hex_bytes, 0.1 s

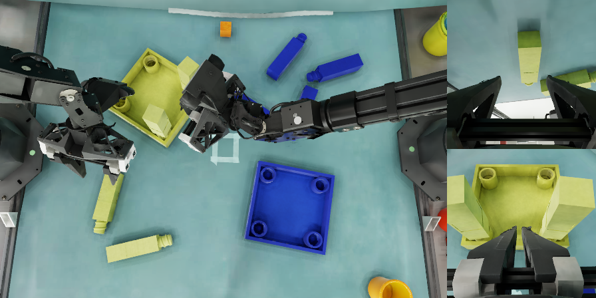R -65 593 220, -68 60 42, 53 0 85, 5. L -231 592 78, -8 88 -48, 97 -3 -22, 56. Camera 668, 1 98 21, 100 -1 0

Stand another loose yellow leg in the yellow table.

7EE80081B7ED7FD80DEEC7FE80C8197FF7F37D928D
